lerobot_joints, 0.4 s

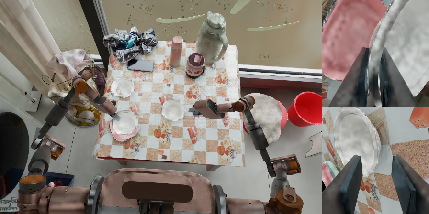R joints 136 -65 -124 -83 71 81 46, 490 -159 96, 17 62 -77, -20 -74 -64, 28. L joints -119 -69 122 -98 -71 103 -19, 421 241 111, -28 -52 -81, -38 -72 59, 8. Camera 6 -1 1299, 38 1 -92, 6 -100 1
{"right_j1.pos": 135.6, "right_j2.pos": -65.3, "right_j3.pos": -123.8, "right_j4.pos": -82.6, "right_j5.pos": 70.8, "right_j6.pos": 81.4, "right_j7.pos": 46.2, "right_grip.pos": 36, "left_j1.pos": -119.4, "left_j2.pos": -68.8, "left_j3.pos": 122.4, "left_j4.pos": -98.4, "left_j5.pos": -71.3, "left_j6.pos": 102.7, "left_j7.pos": -19.4, "left_grip.pos": 11}

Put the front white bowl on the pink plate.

{"right_j1.pos": 134.2, "right_j2.pos": -71.0, "right_j3.pos": -127.6, "right_j4.pos": -75.0, "right_j5.pos": 66.9, "right_j6.pos": 74.7, "right_j7.pos": 43.2, "right_grip.pos": 36, "left_j1.pos": -115.2, "left_j2.pos": -67.8, "left_j3.pos": 122.5, "left_j4.pos": -95.3, "left_j5.pos": -68.4, "left_j6.pos": 98.9, "left_j7.pos": -13.5, "left_grip.pos": 9}
